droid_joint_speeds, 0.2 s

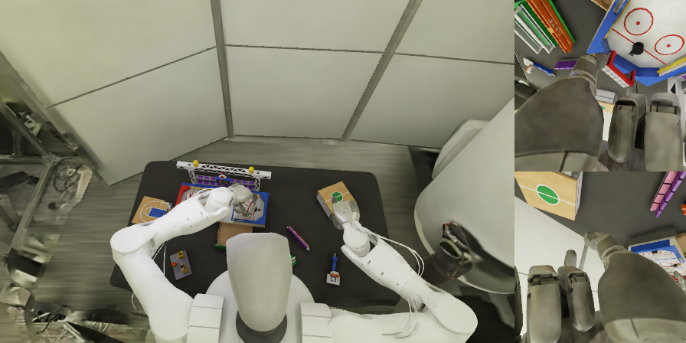R joints 114 -82 -36 123 -110 2 -32, 466 -282 217, 50 -5 -86, -86 8 -50, 21, tips -48 -75 196, -44 -102 195, -28 -73 99, -8 -77 94, 10 -84 84. L joints 81 -46 0 97 -95 20 -12, 485 65 143, 0 -20 -98, 95 -30 6, 43, tips -53 67 196, -52 121 195, -28 77 99, -7 79 94, 11 85 83. Camera -85 15 1320, 54 2 -84, 7 -100 2

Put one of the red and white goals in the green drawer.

[0.00, 0.00, 0.00, 0.00, 0.00, 0.00, 0.00, 0.76, 0.000, 0.000, 0.000, 0.000, 0.000, 0.000, 0.000, 0.000, 0.000, 0.000, 0.000, 0.000, 0.000, 0.000, 0.000, 0.00, -0.46, -0.17, 0.29, -0.56, -0.19, 0.94, 1.00, 0.000, 0.000, 0.000, 0.000, 0.000, 0.000, 0.000, 0.000, 0.000, 0.000, 0.000, 0.000, 0.000, 0.000, 0.000]
